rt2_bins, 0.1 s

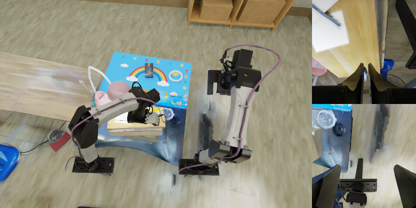R 276 -322 412, 49 -1 -87, -1 -100 0, 87. L 205 87 220, -5 12 -99, -99 10 6, 7. Camera -145 -34 1086, 47 -1 -89, 2 -100 2

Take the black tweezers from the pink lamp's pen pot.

0 128 128 128 128 128 128 0 128 128 128 128 128 128 255
